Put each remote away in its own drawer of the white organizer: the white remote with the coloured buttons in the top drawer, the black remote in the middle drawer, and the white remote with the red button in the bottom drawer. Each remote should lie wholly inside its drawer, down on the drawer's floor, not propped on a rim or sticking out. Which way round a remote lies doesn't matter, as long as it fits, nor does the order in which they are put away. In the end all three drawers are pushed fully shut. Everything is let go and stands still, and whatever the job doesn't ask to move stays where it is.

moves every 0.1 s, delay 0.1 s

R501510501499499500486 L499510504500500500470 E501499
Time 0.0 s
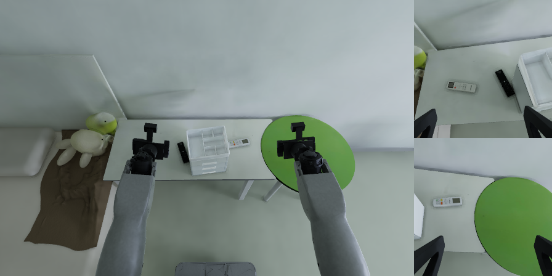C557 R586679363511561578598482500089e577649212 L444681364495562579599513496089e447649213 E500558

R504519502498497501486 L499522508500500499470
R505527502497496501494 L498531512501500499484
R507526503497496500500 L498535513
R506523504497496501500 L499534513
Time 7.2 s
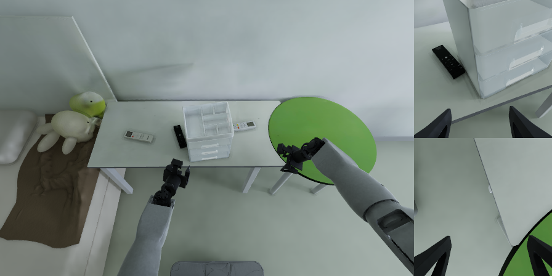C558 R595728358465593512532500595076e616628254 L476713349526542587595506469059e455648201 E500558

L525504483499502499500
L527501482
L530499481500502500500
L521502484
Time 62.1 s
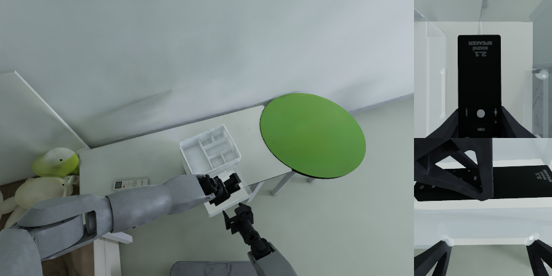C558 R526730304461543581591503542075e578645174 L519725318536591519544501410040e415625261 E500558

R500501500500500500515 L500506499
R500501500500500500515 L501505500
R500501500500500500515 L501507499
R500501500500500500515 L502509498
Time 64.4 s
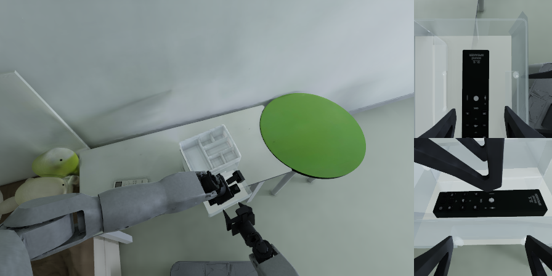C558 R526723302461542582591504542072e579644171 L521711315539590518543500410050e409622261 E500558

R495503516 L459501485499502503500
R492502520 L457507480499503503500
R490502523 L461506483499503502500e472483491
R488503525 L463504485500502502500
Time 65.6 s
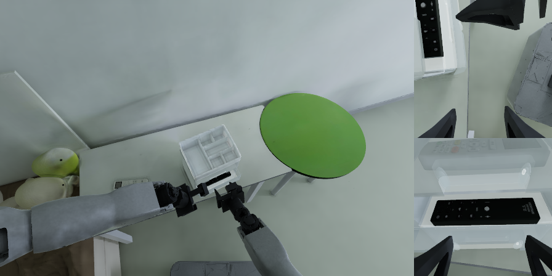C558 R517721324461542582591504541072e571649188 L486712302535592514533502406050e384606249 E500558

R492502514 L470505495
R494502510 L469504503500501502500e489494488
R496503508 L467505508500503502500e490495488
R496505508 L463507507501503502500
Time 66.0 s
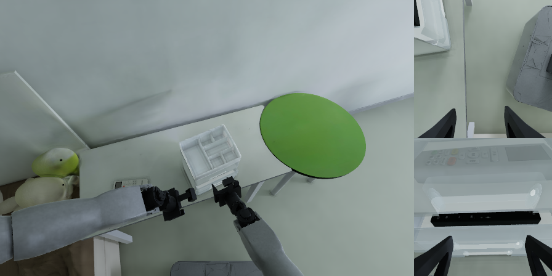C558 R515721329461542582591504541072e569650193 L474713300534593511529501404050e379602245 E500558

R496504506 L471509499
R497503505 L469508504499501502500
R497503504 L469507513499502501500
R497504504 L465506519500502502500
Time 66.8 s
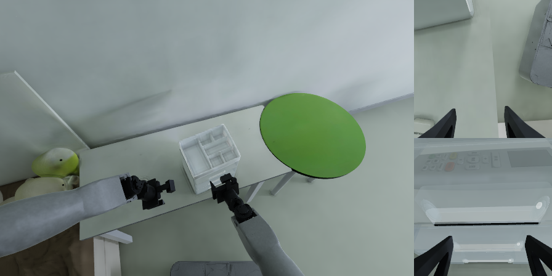C558 R513721333461542582591504541072e567651196 L453717309532594509523502403050e375598243 E500558

R500504499 L474507511
R503505493 L475503517501501502500
R506506486 L472503520
R508505482 L465506521500502502500
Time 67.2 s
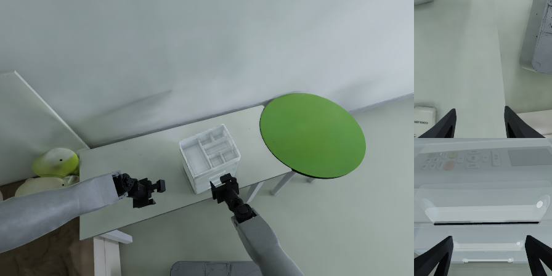C558 R513722332461542582591504541072e567650195 L442720312531595506519500402050e375597244 E500558

R508507483 L474505515
R508517486 L476504516501502502500
R507525487 L474506515
R508532486 L468508518500502501500
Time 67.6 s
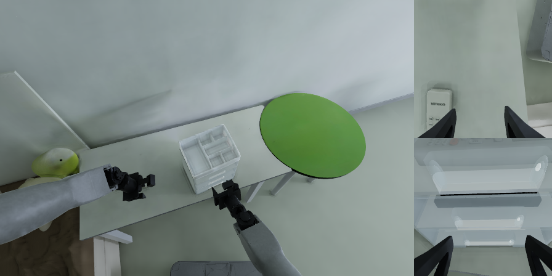C558 R515726326461542582591504541072e569650192 L431722318529595506516501401050e375596245 E500558

R506523490 L476505514
R503523496 L476504515500502502500e504506502
R501526500 L474505516500503501500e506507504
R501533501 L469508519500502501500
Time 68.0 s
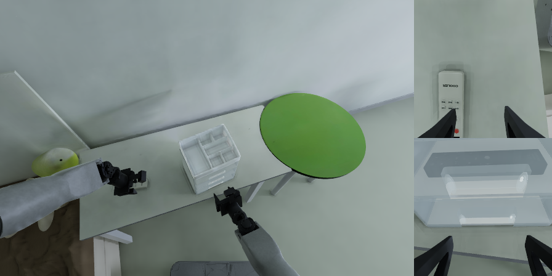C558 R518736323461543582591503541072e568650194 L421724324528596505513501401050e377597247 E500558

R500523500 L477508509
R497512504 L479505511500501502500
R495505508 L482504513
R494505510 L482504514500502501500
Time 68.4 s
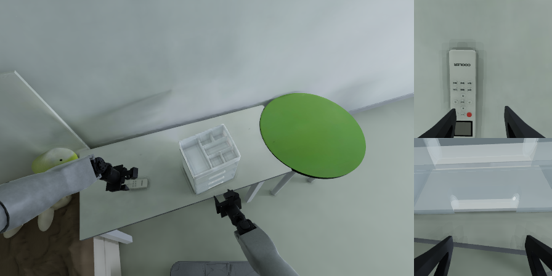C558 R518745323462543582591503541072e566651200 L411726328527596503511500401050e379599249 E500558

R495504508 L483503511
R497504505 L487503509
R498503502 L490503507500501501500
R499502500 L492502505
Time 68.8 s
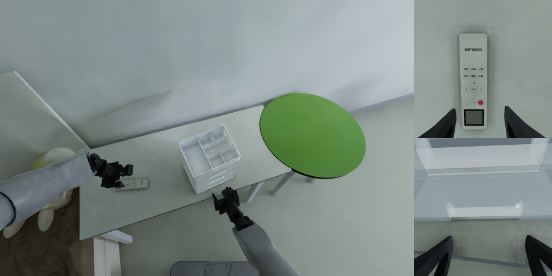C558 R516746326462543582591504541072e564651204 L404727332526597503509500400050e381600252 E500558

Re506501502 L494501506
Re507501502 L493501506
L493502505
R505501501 L493502505500501500500
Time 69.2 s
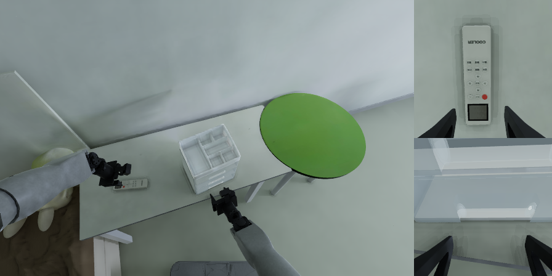C558 R514746326460543581590504543072e565651205 L402728333525597502508500400050e382601253 E500558

L496501504
L498500504
L499500502
hold
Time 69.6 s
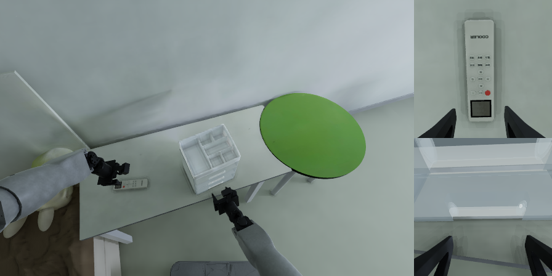C558 R516746326461543581591504542072e565651205 L400728334525597502507500400050e383601254 E500558

hold
hold
hold
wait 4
R497500505500501500488 L502507500500500500521
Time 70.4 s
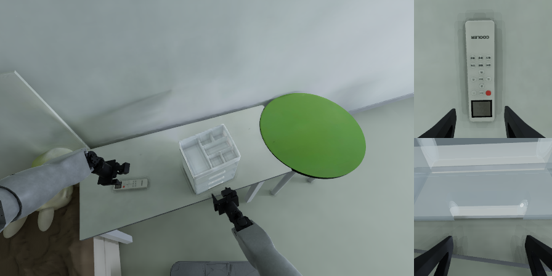C558 R516746326461543581591504542072e565651205 L400728334525597502507500400050e383601254 E500558

R495500510500501500488 L504514500500500500521
R493500514500501500495 L509525500500500500511
R491499514 L513531500
R493499510 L513529497
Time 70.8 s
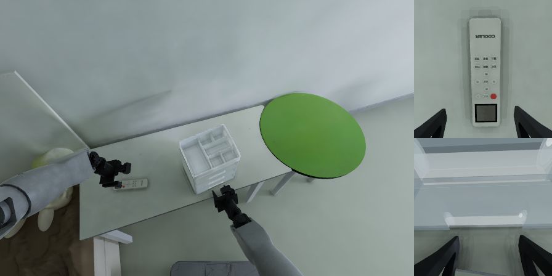C558 R514746330462543582591503541059e564651208 L401733336525597503508501400069e387604256 E500558

R495501506 L512524496
R497503503 L507519499
R497503502 L503516500
R496502502 L502514499
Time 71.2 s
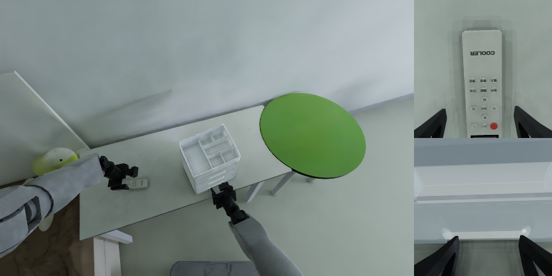C558 R513745332462543582591503540059e563651210 L406741336526597502507500400069e394611259 E500558

R497501503e504501505 L504512498
R497501501e505501505 L502508498
R499501502 L504508499
R502502504 L503509500
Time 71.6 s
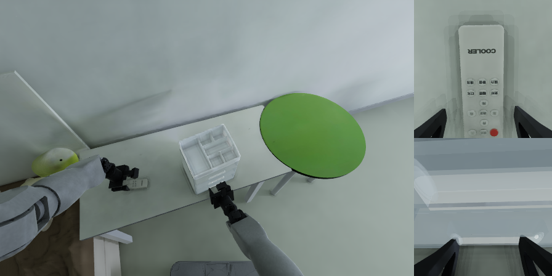C558 R511745333461543582591504541059e563651212 L405744336525597502507500400069e397613260 E500558

R500502505 L502510499
R499501505 L503510498
R498501504 L503507498
R498500502 L502504498
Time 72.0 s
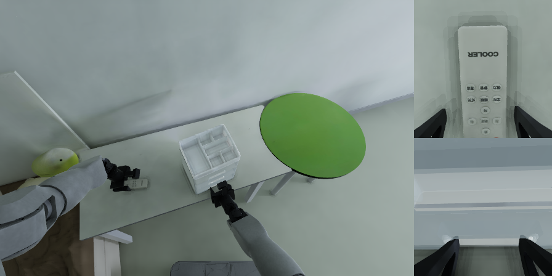C558 R512746334462543582591503541059e563651213 L406747336525597502507500400069e400615261 E500558

R498499501 L500503498
L499503499
L500503499
L500503498
L500502498
hold
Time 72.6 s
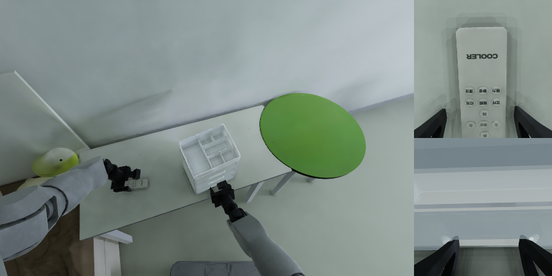C558 R512746334462543582591503541059e563651214 L406747336525597502507500400069e401615260 E500558

hold
hold
hold
R500501501500500500530 L500501500500500500461
R499501501501500500530 L500501499500500500461
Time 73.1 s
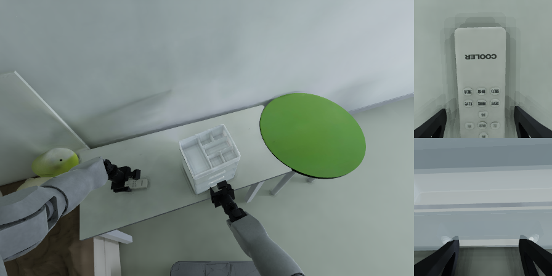C558 R511746334462543582591503541066e563651214 L406748335525597502507500400062e401615260 E500558

R501501501501501500518 L500501498500500500475
R500501501500500500515 L500501498500500500488
R502501496500500500515 L500501499500500500488
R504501492500500500515 L499500499500499500488
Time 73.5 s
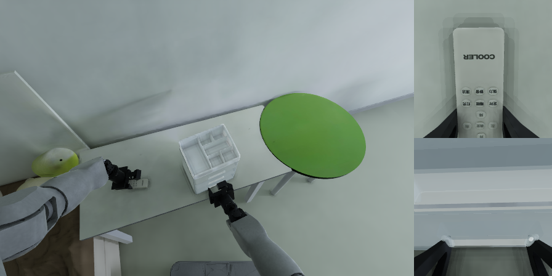C558 R511746334462543582591503540074e563651213 L407747335526597502507501400043e400615260 E500558

R509500482500500500515 L499487499
R513500474501500500515 L498475499
R514501470501500501515 L499473488
R514501471501500501515 L502476480501498501490
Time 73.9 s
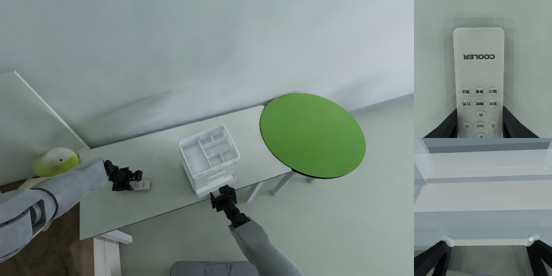C558 R514746327462544582591503540074e566651207 L409743332526597501506500400043e394611257 E500558

R514501473500500500515e518500477 L506481473
R513501475500500500515 L511489467499498500490
R513501476500500500515 L512494465499497500490e480493473
R513501475501500500515 L516496464500497500490e483495474
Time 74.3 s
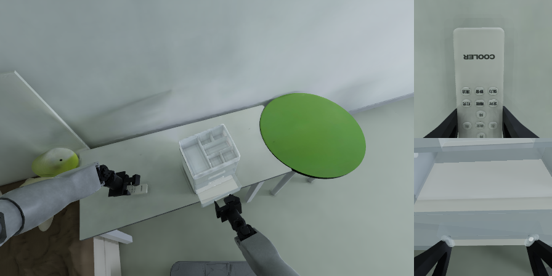C558 R519746317462544582591503540074e572651197 L411736323525597503510501401043e382603249 E500558

R509501483501500500515 L509499473
R508501486501500500515 L508499471498499500490
R507501485500500500515 L509496472499497500490
R509501483500500500515 L512493469
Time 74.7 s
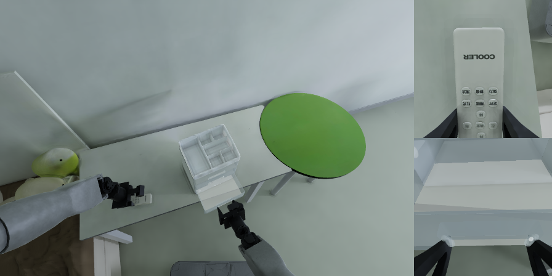C558 R522746311462543582591503540074e575650192 L418735311525597503512500401043e377602241 E500558

R507500487501500500515 L509495478
R505501491501500500515 L509497475500498500490
R504501494500500500515 L511496473500497500490
R504501494500500500515 L515494466499497500490
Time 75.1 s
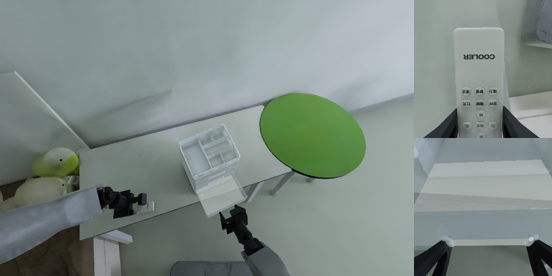C558 R524746306462543582591503540074e577649188 L422733301525597505515501401043e373599236 E500558

R504500495500500500515 L509497475
R503500497501500500515 L512497477
R502500499501500500515 L516496475500498500490
R501501499500500500515 L521493471500497499490e495499482
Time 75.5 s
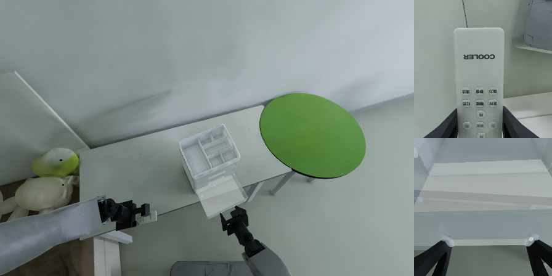C558 R525746305462543582591503540074e578649187 L428731291524597505517501402043e371597231 E500558

R502501500500500500515 L514497477e497501486
R501501500500500500515 L519500481499498500490
R501501500500500500515 L528498487499497501490
R501501500500500500515 L538494492500496499490
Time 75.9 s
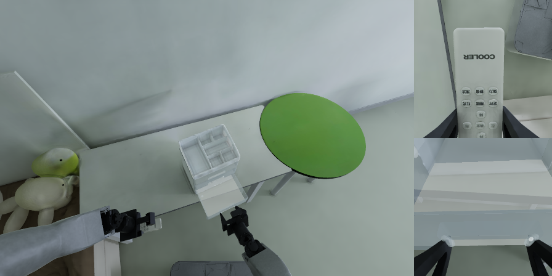C558 R525746305462543582591503540074e578649187 L434730282523597505521500402043e370597227 E500558

R501501500500500501515 L530495498
R501501500500500500515 L528498506
R500501500500500500515 L529499512500498500490
R500501500500500500515 L535498517500497500490
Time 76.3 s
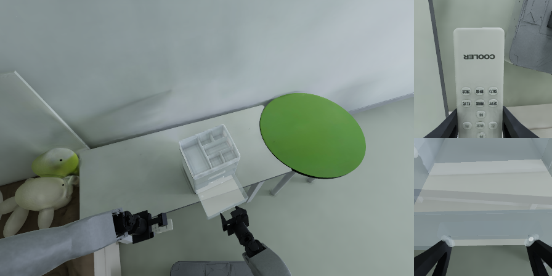C558 R525746305462543582591503541074e578649187 L446728281524597506524500403043e372600228 E500558

R500500500500500500515 L528497514
R500501500500500500515 L529497516501499499490
R499501500500500500515 L529498518501498500490
R500501500500500500515 L533498523501497500490
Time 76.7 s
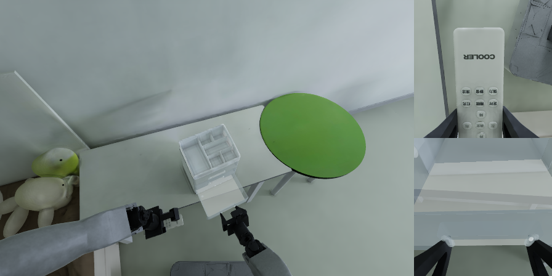C558 R525746305462543582591503541074e578649187 L456728285524597506527500404043e377606231 E500558

R500501500500500500515 L528497518
R500501500500500500515 L529497517500499498490
R500501500500500500515 L530498517500498499490
R500501500500500500515 L533498521500497500490e521520510
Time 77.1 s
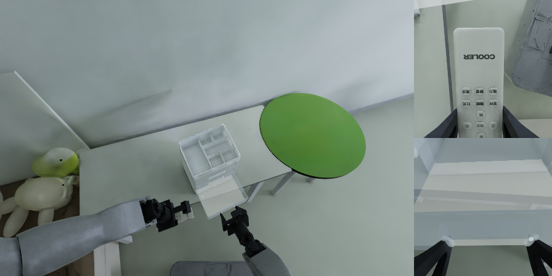C558 R525746305462543582591503541074e578649187 L467728292524597507529500404043e383612236 E500558

R500501500500500501515 L527497517
R500501500500500500515 L530498513
R500501500500500500515 L531501512500499500490
R500501500500500500515 L533501517500497500490
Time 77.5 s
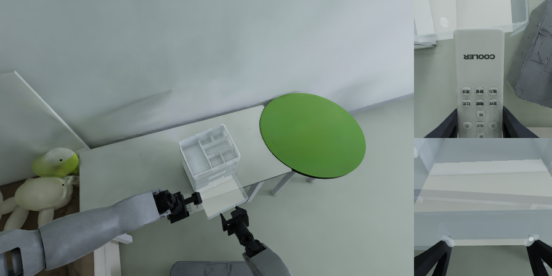C558 R525746305462543582591503541074e578649187 L477726299524597509532501405043e389617239 E500558

R500501500500500500515 L528499514
R500501500500500500515 L530496515
R500501500500500500515 L531497517500498500490
R500501500500500500515 L534498520500497500490
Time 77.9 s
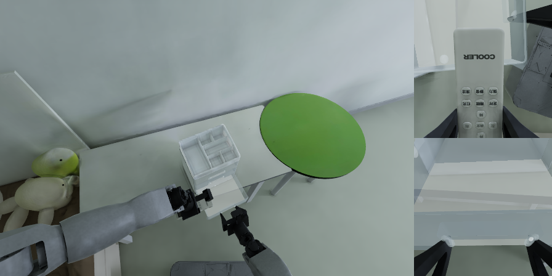C558 R525746305462543582591503541074e578649187 L488727302524597508534500406043e397623243 E500558

R500501500500500500515 L528497516
R500501500500500500515 L530497514501499499490e519507517
R500501500500500500515 L532499515500498500490e523508519
R500501500500500500515 L534498522501498500490
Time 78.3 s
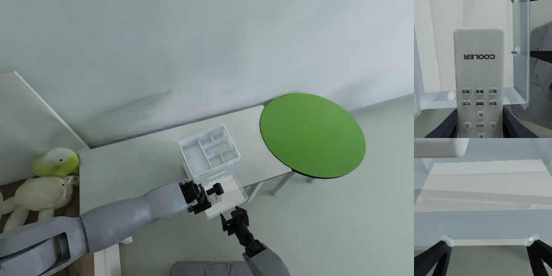C558 R525746305462543582591503541074e578649187 L498727307523597509537500407043e405626248 E500558

R500501500500500500515 L528496517
R500501500500500500515 L527496513500499499490
R500501500500500500515 L524499511499498500490
R500501500500500500515 L520500513
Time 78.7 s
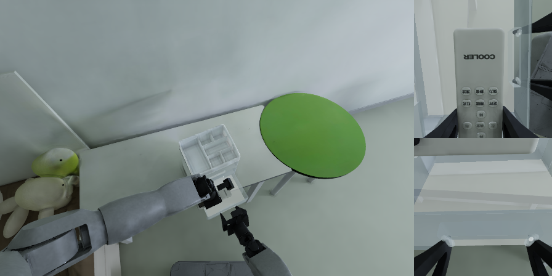C558 R525746305462543582591503541074e578649187 L509727312523597510538500408043e414629253 E500558

R500501500500500500515 L519497512e514500515
R500501500501500500515 L517497510501499499490e510498515
R500501500500500500515 L511496510
R500501500500500500515 L509497509
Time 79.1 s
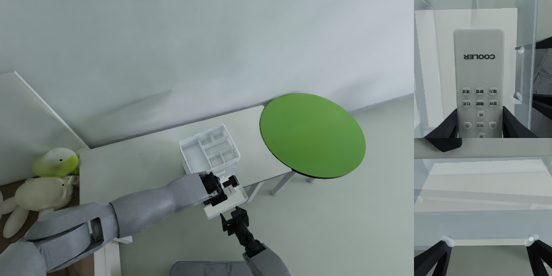C558 R525746304462543582591503541074e578649187 L515727315522597510540500408043e419630256 E500558

R500501500500500500515 L508499507
R500501500500500500515 L508499506
R500501500500500500515 L510498506500499500490e506496513
R500501500500500500515 L510498506e505495514
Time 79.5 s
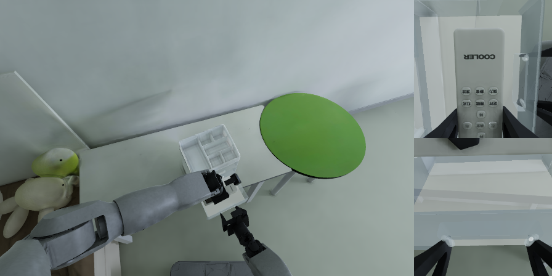C558 R525746304462543582591503541074e578649187 L516728317522597511541501409043e421630258 E500558

R500501500500500500515 L509495509
R500501501500500500515 L506495509
R500501500500500500515 L503498506
R500501500500500500515 L501499503
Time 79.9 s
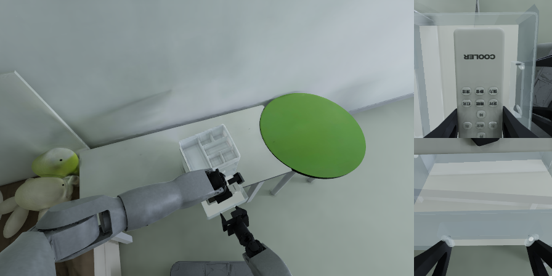C558 R525746304462543582591503541074e578649187 L519727317522597510541500409043e423629261 E500558

R500501500500500500515 L501499503
R500501500500500500515 L502499503
R500501500500500500515 L502499503
R500501500500500500515 L502499503
R500501500500500500515 L501499503
R500501500500500500515
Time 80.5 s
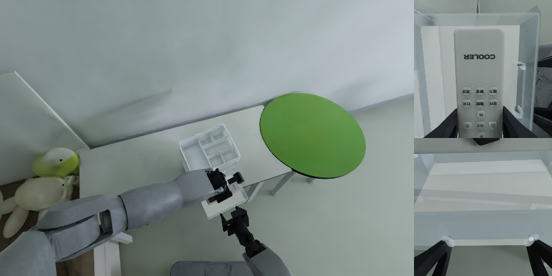C558 R525746304462543582591503541074e578649187 L519727318522597510541500409043e423629261 E500558

R500501500500500500515
R500501500500500500515
R500501500500500500515
R500501500500500500515 L499508499
R500501500500500500515 L499515498
R499501500500500500515 L499525497
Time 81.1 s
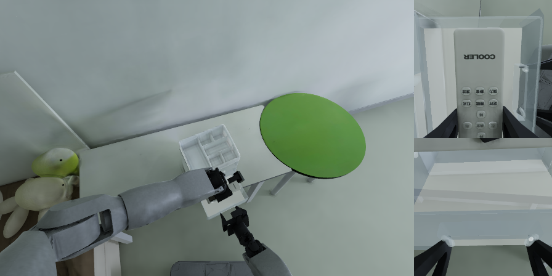C558 R525746304462543582591503541074e578649187 L519728319522597511542501409043e423629261 E500558

R500501500500500500515 L500528496
R500501500500500500515 L501527494
R500501500500500500515 L502517494e506500505
R500501500500500500515 L502513497e505499507
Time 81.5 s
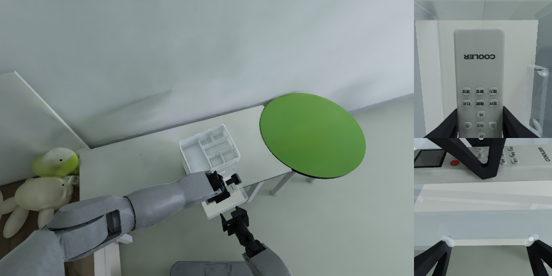C558 R525746304462543582591503541074e578649187 L518737319522597511542501409043e427631261 E500558

R500501500500500500515 L501511502
R500501500500500500515 L501509507
R500501500500500500515 L501509502
R500501500500500500515 L501510498
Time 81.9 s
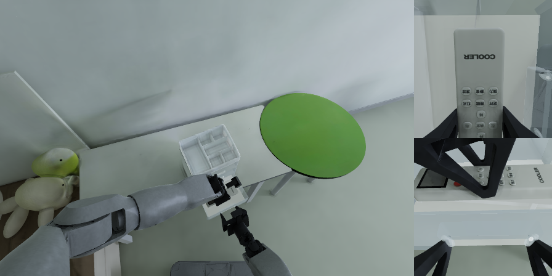C558 R525746304462543582591503541074e578649187 L518741319522597511542501409043e429631263 E500558

R500501500500500500515 L502507497
R500501500500500500515 L501507497
R500501500500500500515 L501509497
R500501500500500500515 L501510497e504501503
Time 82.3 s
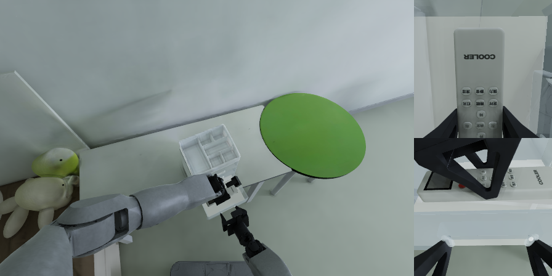C558 R525746304462543582591503541074e578649187 L519743320522597512542501409043e431631263 E500558

R500501500500500500515 L501507496e503500503
R500501500500500500515 L501504497
R500501500500500500515 L500502499
R500501500500500500515 L500502499
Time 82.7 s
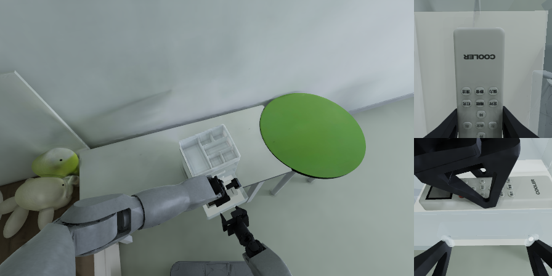C558 R525746304462543582591503541074e578649187 L519745319522597511541501409043e432631263 E500558

R500501500500500500515 L500502499
R500501500500500500515 L500502499
R500501500500500500515
R500501500500500500515
R500501500500500500496 L500501499500500500514
L500501499500500500509
L499501499500500500506
L499502499
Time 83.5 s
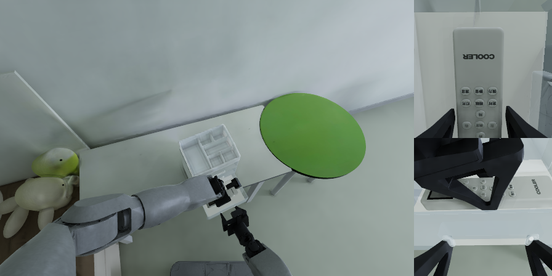C558 R525746304462543582591504541072e578649186 L519745319522597511541501409052e432631263 E500558

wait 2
L500500500
L500499500
R502501497 L499488500
R504501492 L500477500
R503488493 L498461501
R502476495 L496449505
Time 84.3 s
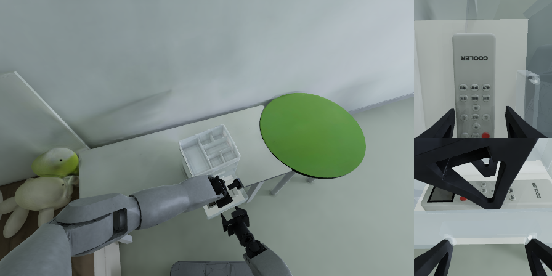C558 R525745304462543582591503541072e579648185 L521739317523597510541500409052e428630263 E500558

R499480503 L486457498
R497495509 L475473490
R497504512 L469484485e464484496
R493503518 L464495478e465484494
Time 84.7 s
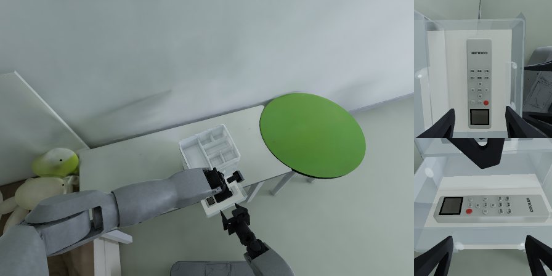C558 R524738305461542582591504541072e581648183 L517722316524596512541501409052e417624263 E500558

R491504521 L466494480
R490504524 L467491485
R494503516 L478495491
R493503515 L477498487
